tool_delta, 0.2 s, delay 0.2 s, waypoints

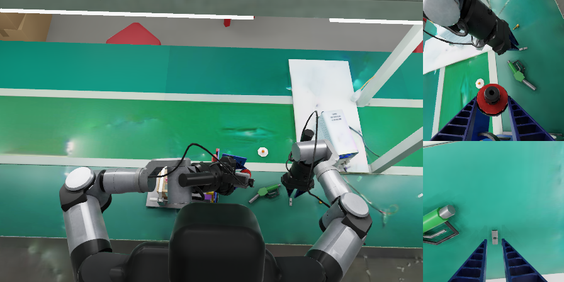R 347 1196 298, -3 97 -25, 99 0 -14, 22. L 121 957 307, 74 63 24, -9 44 -89, 41. Camera 1227, 1 91 41, 100 -1 0

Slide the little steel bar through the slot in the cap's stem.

R499500507501499501499 L499500500501501499459
